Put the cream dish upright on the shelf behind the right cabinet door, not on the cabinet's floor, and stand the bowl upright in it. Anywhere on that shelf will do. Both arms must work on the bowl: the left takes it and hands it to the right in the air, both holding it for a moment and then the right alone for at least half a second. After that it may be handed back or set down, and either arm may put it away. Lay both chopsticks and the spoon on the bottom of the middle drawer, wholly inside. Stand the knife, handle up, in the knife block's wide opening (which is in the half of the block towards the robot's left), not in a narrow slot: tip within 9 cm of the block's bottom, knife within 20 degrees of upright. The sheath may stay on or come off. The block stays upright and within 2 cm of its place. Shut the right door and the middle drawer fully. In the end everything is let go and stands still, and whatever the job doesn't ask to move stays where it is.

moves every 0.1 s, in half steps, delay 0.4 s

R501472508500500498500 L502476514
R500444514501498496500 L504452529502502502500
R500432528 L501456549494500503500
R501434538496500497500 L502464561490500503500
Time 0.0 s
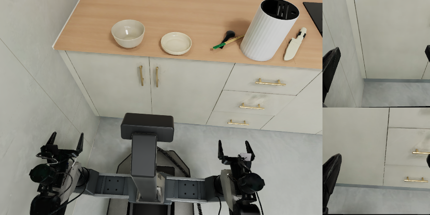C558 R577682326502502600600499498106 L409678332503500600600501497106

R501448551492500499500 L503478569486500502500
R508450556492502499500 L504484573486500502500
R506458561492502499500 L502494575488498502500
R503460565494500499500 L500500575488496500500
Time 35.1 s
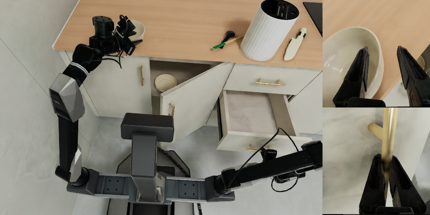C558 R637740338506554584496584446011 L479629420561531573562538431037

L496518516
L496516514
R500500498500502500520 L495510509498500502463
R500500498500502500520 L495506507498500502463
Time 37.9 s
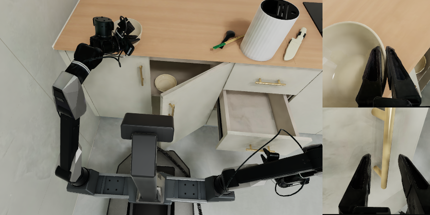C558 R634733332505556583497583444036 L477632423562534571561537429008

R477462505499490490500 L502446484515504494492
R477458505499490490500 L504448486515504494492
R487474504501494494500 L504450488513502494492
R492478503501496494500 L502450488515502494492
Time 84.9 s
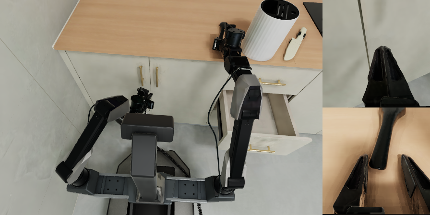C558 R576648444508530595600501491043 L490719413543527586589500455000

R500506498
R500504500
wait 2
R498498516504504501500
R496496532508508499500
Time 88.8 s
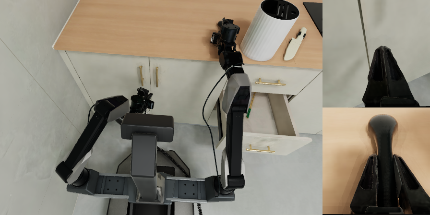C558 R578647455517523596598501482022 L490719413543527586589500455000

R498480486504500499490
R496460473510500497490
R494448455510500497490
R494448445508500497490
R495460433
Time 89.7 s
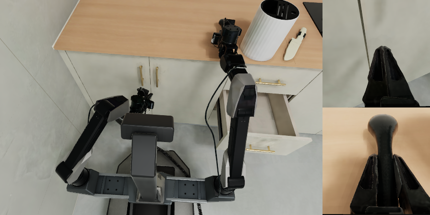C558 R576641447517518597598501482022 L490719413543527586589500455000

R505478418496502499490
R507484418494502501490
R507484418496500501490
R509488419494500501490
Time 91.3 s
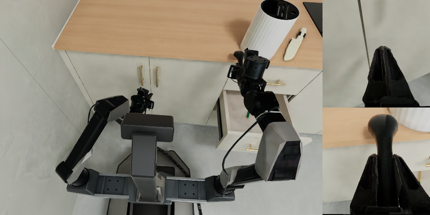C558 R583639389518535592598500480022 L490719413543527586589500455000

R537558465488506502490
R538564477488506502490
R536570487486506502490
R535572497486506502490
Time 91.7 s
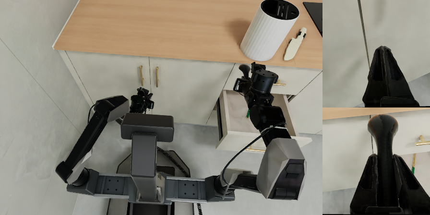C558 R588646378520541589597501478022 L490719413543527586589500455000

R534574503485506504490
R533580509483504504490
R533580513483504504490
R530580514481504503490
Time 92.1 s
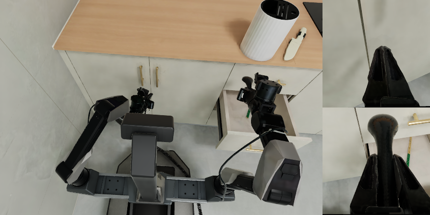C558 R595658374522548585597501474022 L490719413543527586589500455000

R530580516481504503490
R530580518483504504490
R528582518483502506490
R528582516483502506490
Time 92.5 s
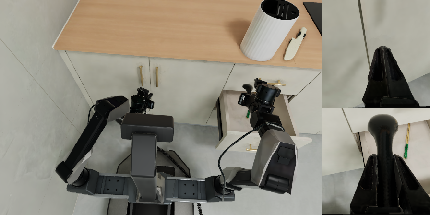C558 R601671376523556579596501471022 L490719413543527586589500455000

R530582516483504504490
R528584516483504504490
R526584516485502506490
R526584514485502506490
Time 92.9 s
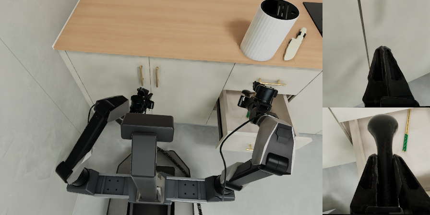C558 R605683379523563574595501470022 L490719413543527586589500455000

R529584512483504506490
R527584512483504506490
R528578516487502504490
R529574520490502503490
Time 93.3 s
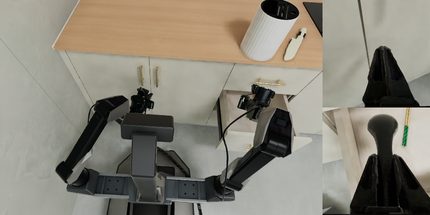C558 R611698383523570568595500468022 L490719413543527586589500455000

R529572522490502503490
R528572528492502503490
R528570530494502501490
R524570532
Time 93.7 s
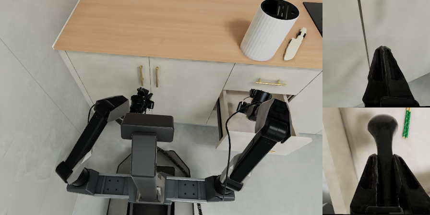C558 R616714384522577560594500466022 L490719413543527586589500455000

R522570533498502500490
R518566531
R514562530502500498490
R511538522
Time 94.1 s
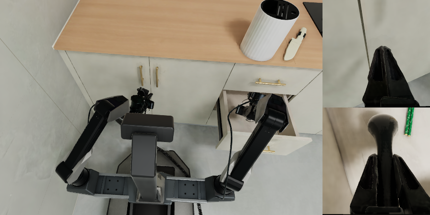C558 R619727388521581555593500464022 L490719413543527586589500455000

R509532519504498499490
R511532520
R508538517
R505534507
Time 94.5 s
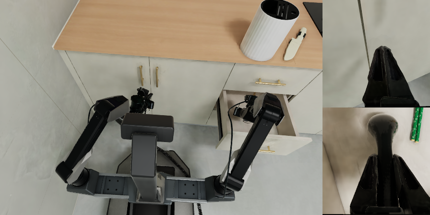C558 R621739392521581555593500464022 L490719413543527586589500455000

R502536502496500501490
R500540500496498501490
R498542498
R499542496494500503490
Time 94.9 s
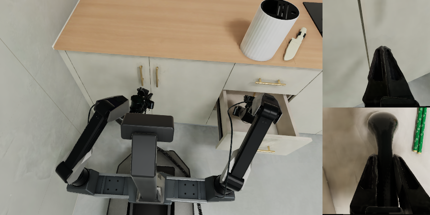C558 R623742396522578559594500465022 L490719413543527586589500455000

R499542496494500503490
R499544494494498503490
R497544494494498503490
R497538492492500503490
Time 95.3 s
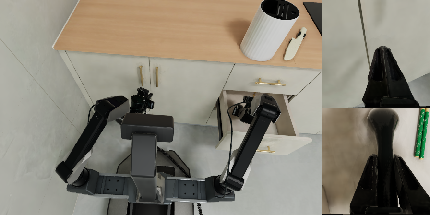C558 R624744398523576560594500465022 L490719413543527586589500455000

R495532489492500503490
R495528489492500503490
R497526490492500503490
R497526490492500503490
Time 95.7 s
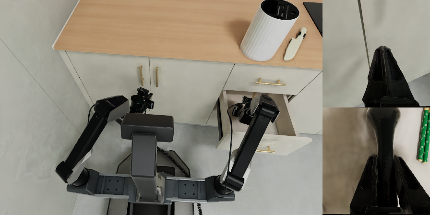C558 R624747399523575562594500466022 L490719413543527586589500455000

R497524490492500503490
R497520490494500503490
R499518492494500503490
R497516492
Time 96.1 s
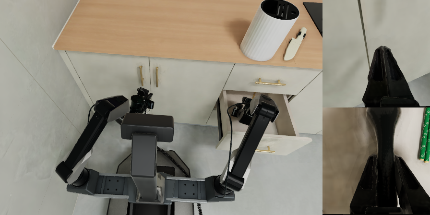C558 R624748399522576561594500466022 L490719413543527586589500455000

R497512494
R499512496
R499508496
hold
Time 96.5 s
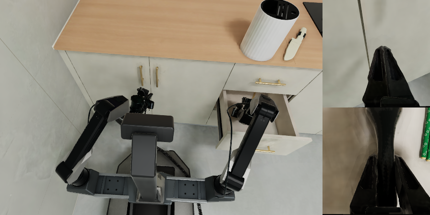C558 R624749399522577560594500466022 L490719413543527586589500455000

hold
hold
R502496502
R502496502
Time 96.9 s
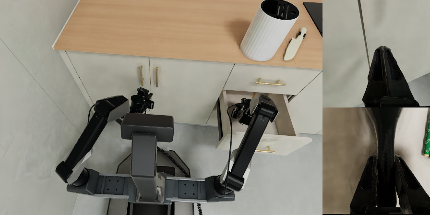C558 R623751398521578558594500466022 L490719413543527586589500455000

R502496502
R502496502
R502496502
R502496502
R502496502
R502496502
R502496502
R502496502
R502496502
R502496502502500498516
R502496502502500498516
R502496502502500500513
R500498502
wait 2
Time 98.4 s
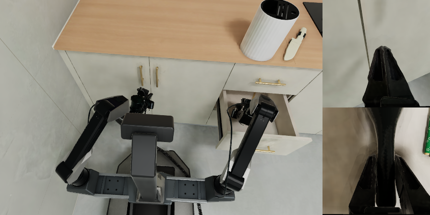C558 R623752398521579558594500466029 L490719413543527586589500455000

hold
R497472494
R494446487
R498414469
R504400454
R512390445
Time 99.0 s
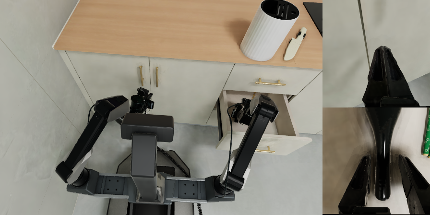C558 R624751398521579558594500465036 L490719413543527586589500455000

R512386443
R510386441
R512386441
R507426465
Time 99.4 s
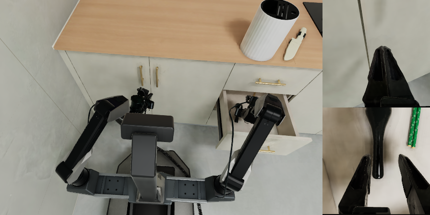C558 R624736392521579558594500466036 L490719413543527586589500455000

R506464489
R500492500
hold
hold
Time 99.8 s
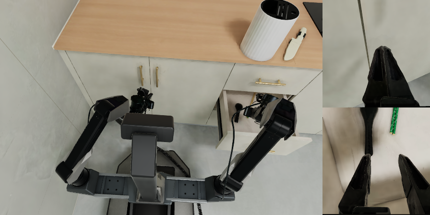C558 R625719382520580557594501466036 L490719413543527586589500455000

hold
R504476472505498497463
R508452443506496497463
R515452423511500495478
